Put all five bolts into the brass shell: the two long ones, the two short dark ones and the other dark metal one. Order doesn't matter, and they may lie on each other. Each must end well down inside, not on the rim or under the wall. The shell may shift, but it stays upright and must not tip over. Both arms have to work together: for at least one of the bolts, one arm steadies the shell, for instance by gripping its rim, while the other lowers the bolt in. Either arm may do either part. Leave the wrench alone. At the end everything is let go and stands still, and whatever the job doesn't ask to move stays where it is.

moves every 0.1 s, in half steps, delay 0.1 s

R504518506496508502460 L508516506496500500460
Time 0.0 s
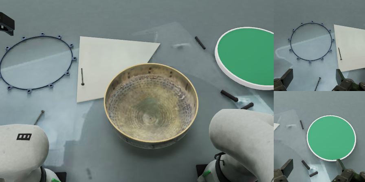C554 R618624401496587549600501506088e567567262 L398626390500588548600497506087e421580240

R507536512494516504460 L515530511494498500460
R511562519490526505460 L529552520490498499460
R515582523488532505467 L540568530488496499464
R515596521486536505483 L550578539488496497478
R517602517484538505491 L554580541486496497489
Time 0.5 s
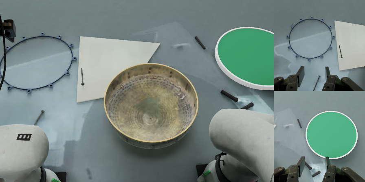C554 R618634404498590544600505494036e567563267 L402634391498590543600499507036e421576244

R514602507484540505500 L554580541486496495500
R510598501486540505500 L554578541486496495500
R504596492486540505500 L553578543486496495500
R501594486486538507500 L555578543486496495500
R497592480488538507500 L555578543486496495500
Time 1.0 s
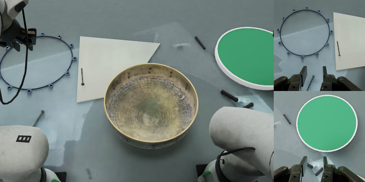C554 R618651404503594535596507473036e565558277 L409648397498594535600499509036e420566256

R495590476488538507500 L555576543486494495500
R492590471488540505500 L555574545486494495500
R490588467488540505500 L557570548486494495500
R488588465488540505500 L557570550486496495500
R488586463488538505500 L559572550486496495500
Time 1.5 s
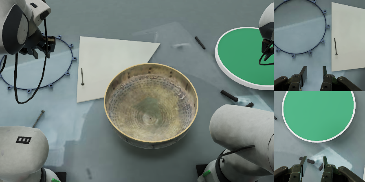C554 R615670397505597523586508450036e564554286 L419664403498597526599500511036e420556276

R486586461488538507500 L559574550486494495500
R486586461488538507500 L559576550486494495500
R486586461488538507500 L557578550486494495500
R484586463488540507500 L555578549486494495500
R486580467488540507500 L551580547486494495500
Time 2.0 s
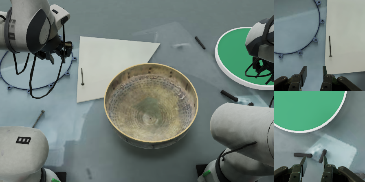C554 R611684390504599514575506434036e565552294 L427677408498598518599499513036e420551295

R488574471488540507500 L547580547486494497500
R491566477488540507500 L541578545486496497500
R493558482488540507500 L535574544486496499500
R495550486490536505500 L528568540488496499500
R499542490492534506500 L524560538488496501500
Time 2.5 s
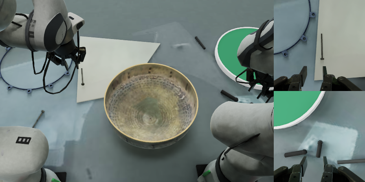C554 R608697384502600503558502419036e568551305 L435692413500600508599498516036e420552316

R502528500496524504500 L514540529492496502500
R504522502498516502500 L511532525492496502500
R504518506500510502500 L509528521492498502500
R504514506502508500500 L505518514494498502500
R504514506502508500500 L503518512494498502500
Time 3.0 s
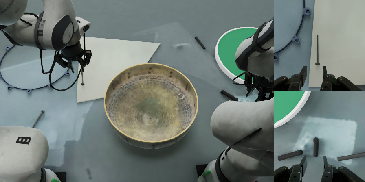C554 R607703381500600499550499413036e571550311 L439701416501600502598499518036e420555330

R502514504502508500500 L503518510
R502512504502506500500 L502514508
R502512502502506500500 L500514508
R502510502502506500500 L500516508
R502508502502506500500 L499512510
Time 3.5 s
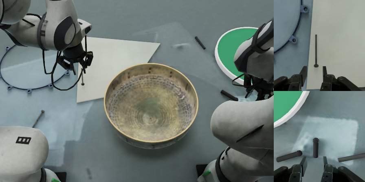C554 R607705381500600499550499413036e572550313 L439704417501600500598499518036e420556334

R502506504502506500500 L499512510
R502504504502506500500 L499512512
R502502504502506500500 L499510512
R504502504502506500500 L499506512
R504502504 L499504512
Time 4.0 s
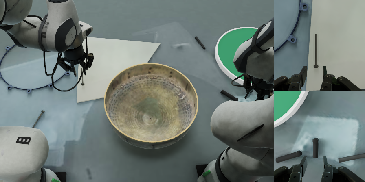C554 R607705381500600499549499413036e572550314 L439706416501600499598499518036e420557335

L499500512
L499500512
L499500510
L500500508
L498500504
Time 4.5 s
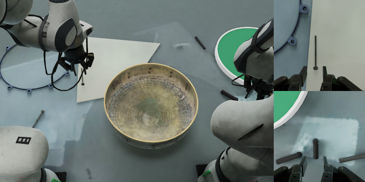C554 R608706382500600500547500412036e572551315 L439706418500600500598500519036e420557336

hold
hold
hold
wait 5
R506514504 L500516506500500500490
R511526509 L497532516500502500490
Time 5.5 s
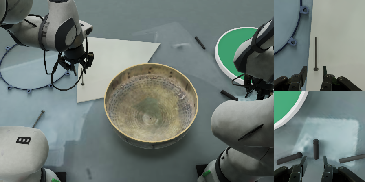C554 R608706382500600500547500412036e573551316 L439706418500600500598500519036e420558337

R515544511 L497548516498502500490
R515560509 L499562516
R514562505 L501562512
R510560503 L505556510
R508548502 L506542508
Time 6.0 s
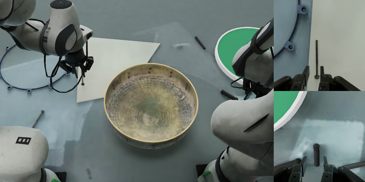C554 R609713383500600500547500411036e578552324 L438714420500600500598500518026e419561343

R508538502 L506530506
R508526500 L504518506
R508520500 L502510504
R508510498 L502504504
R508504498 L502502502
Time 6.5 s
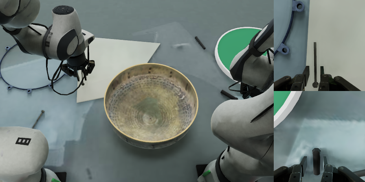C554 R609720384499600499546500411036e583555334 L438719420500600499598500517026e419564349

R506500496
R506500496
R506500496502498498490
R506500496502498498490
R504500494500498498465 L502502502500500500474
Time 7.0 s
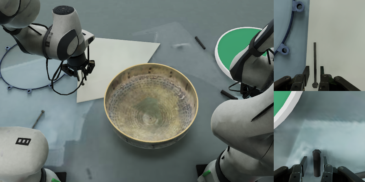C554 R610720384500600500546500411031e584555334 L438719420500600499598500518026e419564349

R500498494500498500474 L500502502500500500474
R496482494500498500476 L500502500500500500474
R494466496500498500485 L500500500500500500488
R488436495500498500485 L500486500500500500495
R482406493500498500485 L500470498500500500495
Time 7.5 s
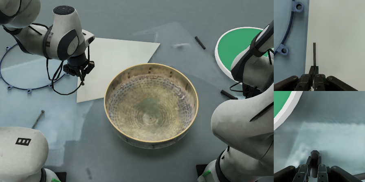C554 R611719384500600500546500411016e582554331 L439720421500600499598500518005e419564348

R480398493 L500464498500500500495
R462372492 L504426492
R445354485 L509390485
R423344481 L518350475
R433378482 L518370473
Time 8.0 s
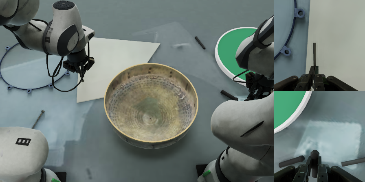C554 R607701384498600498548499412016e571551313 L440711423499600500598501519005e420561343

R425380479504504496490 L520360465
R421388475502504496490 L527360454
R413384477 L536352442
R431404482502506498490 L533376444
R451430485504506496490 L527404452
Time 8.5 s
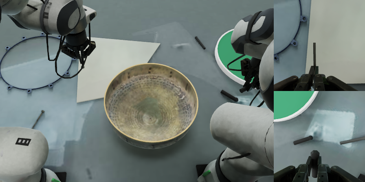C554 R595682383499600499549499413016e559554289 L445687420498600500598502519005e421554326

R471456488502506498490 L519436457
R479476487500506498490 L512462461496502496495
R481484487498506500490 L510474465496502496495
R481484489498506500490 L512476467496502496495
R479482491 L514474467496502494495
